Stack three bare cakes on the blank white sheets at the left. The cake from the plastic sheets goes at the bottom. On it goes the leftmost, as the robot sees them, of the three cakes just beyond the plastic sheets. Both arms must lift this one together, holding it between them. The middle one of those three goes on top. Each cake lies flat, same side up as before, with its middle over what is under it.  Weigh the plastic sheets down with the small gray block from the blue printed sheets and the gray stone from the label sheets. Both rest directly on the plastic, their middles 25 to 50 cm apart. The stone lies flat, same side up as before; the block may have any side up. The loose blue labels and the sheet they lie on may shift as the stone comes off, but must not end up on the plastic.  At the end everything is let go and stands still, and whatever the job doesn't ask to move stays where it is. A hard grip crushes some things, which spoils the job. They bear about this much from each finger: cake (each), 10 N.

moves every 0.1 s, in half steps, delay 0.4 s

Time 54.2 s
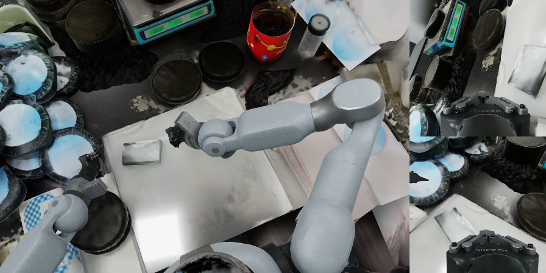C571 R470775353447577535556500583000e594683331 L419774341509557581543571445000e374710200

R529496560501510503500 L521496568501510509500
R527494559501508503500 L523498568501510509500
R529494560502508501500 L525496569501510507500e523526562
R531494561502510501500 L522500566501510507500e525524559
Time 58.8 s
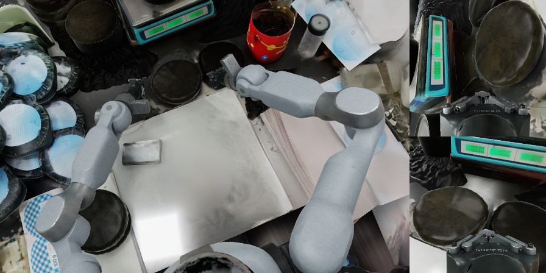C571 R505797416455574549574501567000e597693328 L448796413520559579511578439000e412728267

R494510498 L503514497
R494510498 L501514498
R494512498 L501514498
R495514496 L502518496
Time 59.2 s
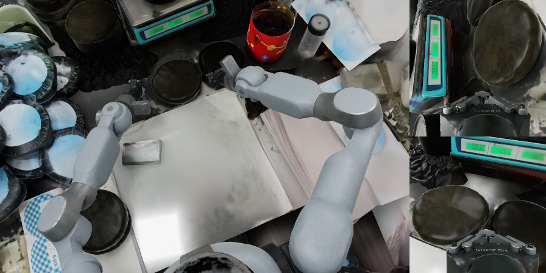C571 R504798416455574549574501567000e597694329 L448798413520559579511578439000e413728267

R494510498 L502514496
R494510498 L502514496e500494504
R494512498 L501514498e500494504
R494514498 L498514499
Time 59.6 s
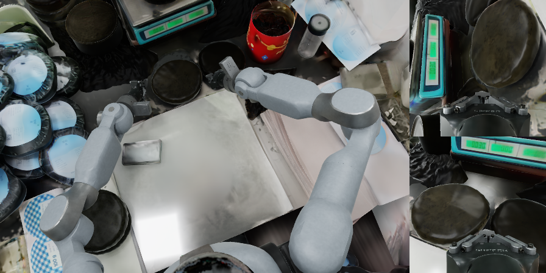C571 R504800416455574549574501567000e596695329 L448799413520559579511578439000e414729268

R494510498 L498508499
R494510498 L503510499
R494512498 L503514499
R495514496 L503518497
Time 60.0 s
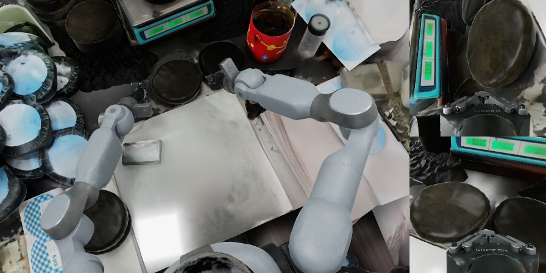C571 R504802416455574549574501567000e595696329 L448802412520559578511578439000e414728268

R494510498 L500514496
R494510498 L500514496
R493510497 L501514498
R493514495 L503518497
